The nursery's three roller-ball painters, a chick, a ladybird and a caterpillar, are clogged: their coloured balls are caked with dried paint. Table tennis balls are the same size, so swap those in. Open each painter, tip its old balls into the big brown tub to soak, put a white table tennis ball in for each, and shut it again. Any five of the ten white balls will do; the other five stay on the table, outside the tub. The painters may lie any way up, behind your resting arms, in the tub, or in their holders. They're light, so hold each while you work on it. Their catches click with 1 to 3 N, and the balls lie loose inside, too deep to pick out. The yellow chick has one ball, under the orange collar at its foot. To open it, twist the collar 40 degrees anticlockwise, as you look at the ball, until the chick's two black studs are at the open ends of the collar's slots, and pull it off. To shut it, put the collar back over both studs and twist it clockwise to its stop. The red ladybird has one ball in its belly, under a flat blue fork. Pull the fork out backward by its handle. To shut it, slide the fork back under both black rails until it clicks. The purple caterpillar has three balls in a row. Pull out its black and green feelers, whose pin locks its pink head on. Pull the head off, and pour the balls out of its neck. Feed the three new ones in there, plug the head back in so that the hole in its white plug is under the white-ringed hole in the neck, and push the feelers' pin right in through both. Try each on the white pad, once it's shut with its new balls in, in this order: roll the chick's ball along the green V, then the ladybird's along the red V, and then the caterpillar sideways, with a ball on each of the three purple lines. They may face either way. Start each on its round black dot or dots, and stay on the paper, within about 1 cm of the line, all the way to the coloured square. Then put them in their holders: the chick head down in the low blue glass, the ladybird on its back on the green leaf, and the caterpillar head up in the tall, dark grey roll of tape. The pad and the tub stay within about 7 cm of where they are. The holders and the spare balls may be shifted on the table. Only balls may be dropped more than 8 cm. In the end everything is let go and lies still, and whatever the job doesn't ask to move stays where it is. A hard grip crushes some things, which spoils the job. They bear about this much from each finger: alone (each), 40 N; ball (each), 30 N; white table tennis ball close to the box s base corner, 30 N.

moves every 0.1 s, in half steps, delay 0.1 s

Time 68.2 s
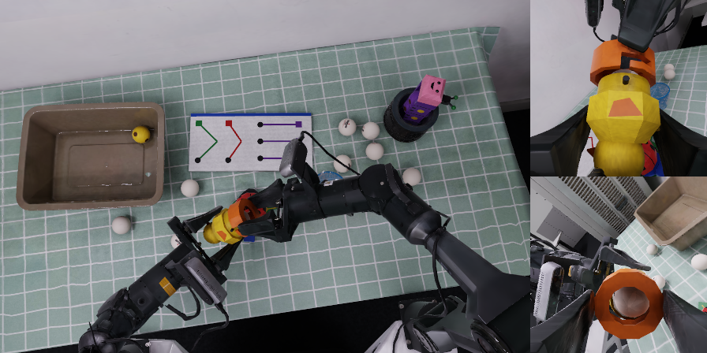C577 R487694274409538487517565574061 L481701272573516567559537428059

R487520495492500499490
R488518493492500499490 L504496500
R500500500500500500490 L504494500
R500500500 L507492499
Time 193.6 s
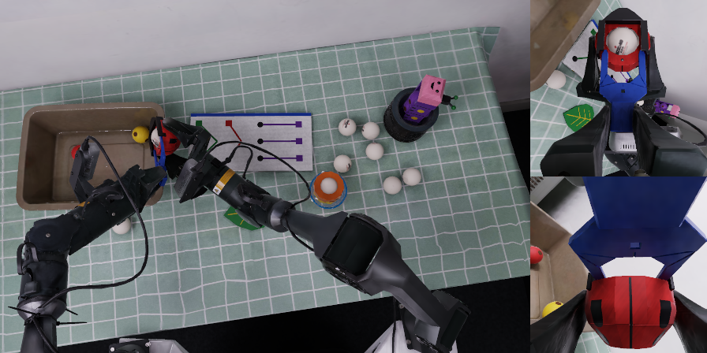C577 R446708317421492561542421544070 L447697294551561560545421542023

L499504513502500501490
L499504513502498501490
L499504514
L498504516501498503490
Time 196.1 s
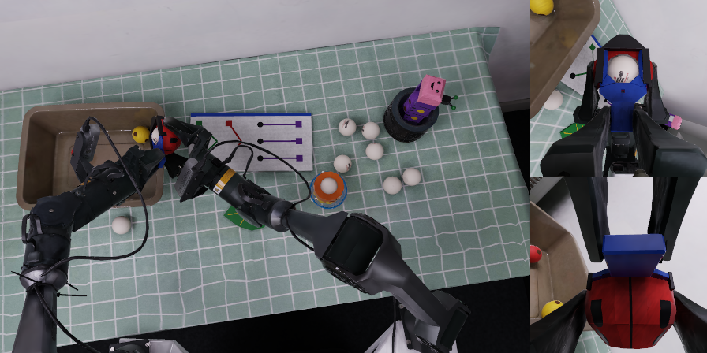C577 R446708317421492561543421544070 L445701303550561561545421542028

R503502503 L501500498500500500511
R506504511
R511506515 L488484482
R510508517 L475470466
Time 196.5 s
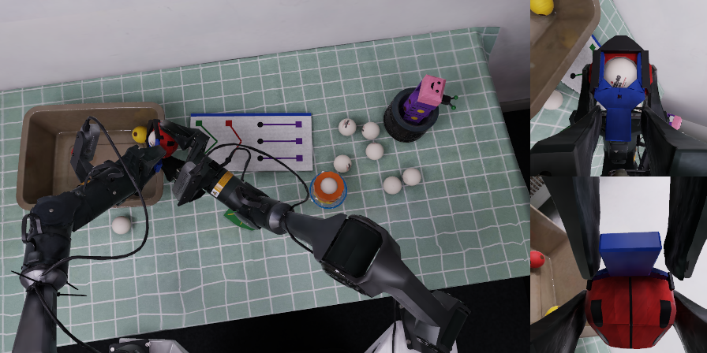C577 R445707315420491560542421544070 L444701303549561562545421543039

R515512521500504489490 L450464463500494500500
R520516525499502480490 L439466463500490500500
R517518522500502478490 L451476472500490500500
R520528519500500472490 L446490489500486500500
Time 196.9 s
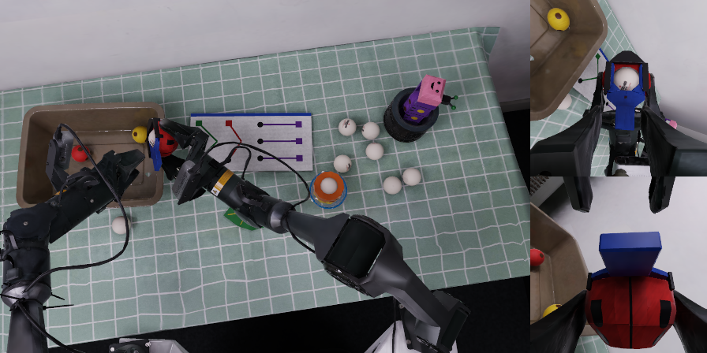C577 R446706316420494560539419544070 L434695299545561566542421545039

R522536515498498467490 L436504503498480499500
R523542513498496462490 L426510512500474500500
R526548510498496456490 L449510510500482500500
R529552507498494450490 L474506505500490500500
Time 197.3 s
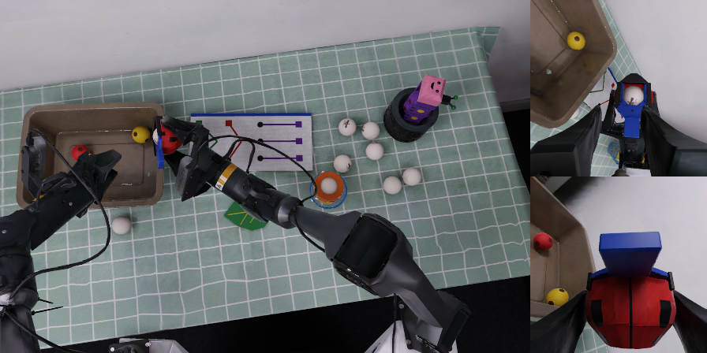C577 R447708317418506558525414544070 L424696300537561570536421549039

R533558504498494445490 L493504501
R536560501498492445490 L498504499
R539562498498492445490 L498504499
R543564495498494445490
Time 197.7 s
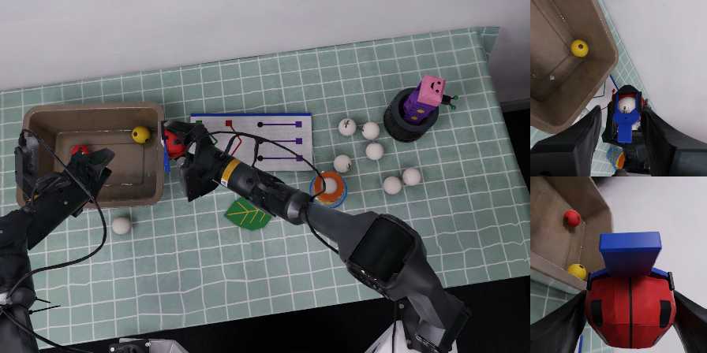C577 R451713316420527553499410544070 L424696300537561571536421549039

R543564494498494445490 L500504500
R544564492496494445490
R547562491499494444490 L501504498
R548558493499496444490
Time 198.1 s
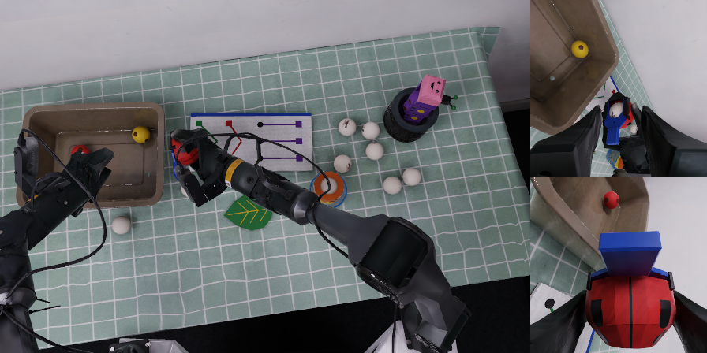C577 R456721313428549549471415543070 L423696300536561571536421550039

R545546496502496447490
R544540498504496448490
R542536497507496449490
R543534500508496447490
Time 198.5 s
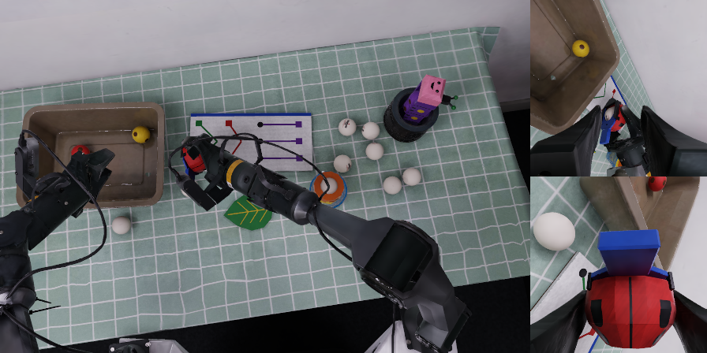C577 R461727312442566548448425540070 L423696300536561571536421550039

R543530504510498448490
R543526506512498449490
R544524509514496448490
R542526513517494446490
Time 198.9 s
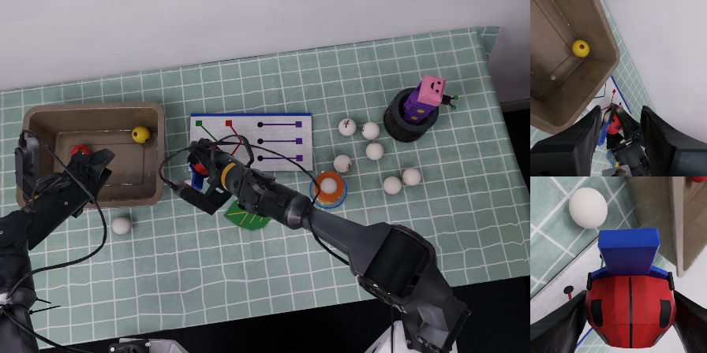C577 R465727312457574551430437533070 L423696300536561571536421550039

R543528515517494446490
R543526515517494446490
R543522517517494446490
R540518518517492446490
